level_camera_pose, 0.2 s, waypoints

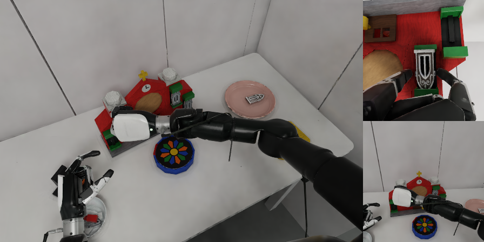R -183 646 487, -39 50 77, -90 -2 -44, 42, tips -9 118 178, -8 183 179, -9 118 108, -35 125 113, -59 129 105. L -208 599 311, 79 -19 58, -61 -33 72, 48, tips 9 114 182, 9 185 180, 12 122 112, 39 125 116, 64 129 106. Camera 789, 0 80 60, 100 0 0
R454661372461550577410498456042t500500500i500500500m500500500r500500500l500500500 L448650328579481558439467572048t500500500i500500500m500500500r500500500l500500500

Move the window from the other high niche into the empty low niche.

R454661372458544579411498454052i500501500 L448650328579481558439467572053t500501500i500499500
